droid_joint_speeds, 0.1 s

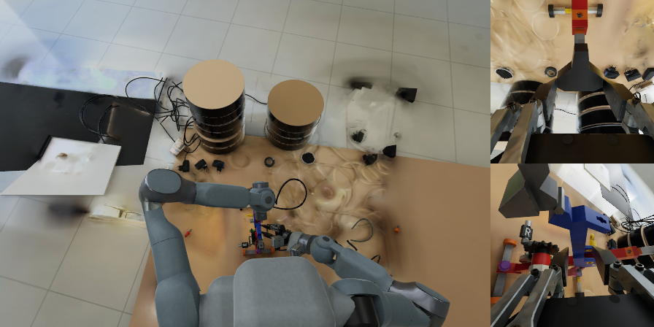R joints -73 34 -12 117 -22 -1 -16, 292 -34 241, 41 72 -56, 80 2 60, 33. L joints -28 -73 88 -103 29 11 67, 459 -10 300, 41 2 -91, -3 100 0, 55. Camera 66 52 1517, 40 -2 -92, -5 -100 0

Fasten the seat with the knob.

[-0.03, -0.07, 0.05, -0.01, 0.01, 0.12, 0.02, 0.61, 0.00, 0.00, 0.00, 0.00, 0.00, 0.00, 0.00, 0.85]
